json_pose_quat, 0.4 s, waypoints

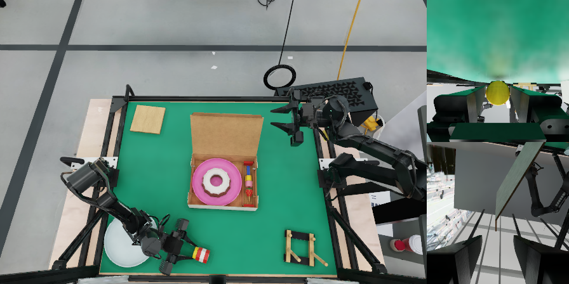R 135 -186 271, 4 100 0, -99 4 -16, 39. L -284 93 27, -28 -84 -47, 95 -31 0, 38. Camera -284 9 1012, 40 1 -91, 1 -100 -1
{"right": {"position": [0.135, -0.186, 0.271], "rotation": [0.548, -0.529, 0.468, 0.449], "gripper": 0.039}, "left": {"position": [-0.284, 0.093, 0.027], "rotation": [0.302, 0.692, 0.504, -0.419], "gripper": 0.038}}

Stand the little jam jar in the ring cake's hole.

{"right": {"gripper": 0.040}, "left": {"position": [-0.265, 0.086, 0.111], "rotation": [0.275, 0.826, 0.385, -0.305], "gripper": 0.028}}
